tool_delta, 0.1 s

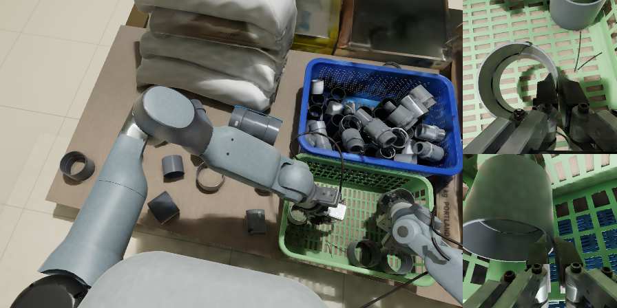R 531 933 224, 32 78 54, -86 0 51, 7. L 309 916 134, 54 82 -20, -36 1 -93, 5. Camera 1026, 0 93 37, 100 0 0

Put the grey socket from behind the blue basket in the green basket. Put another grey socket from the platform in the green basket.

R503500511500501500493 L481500527500500499495
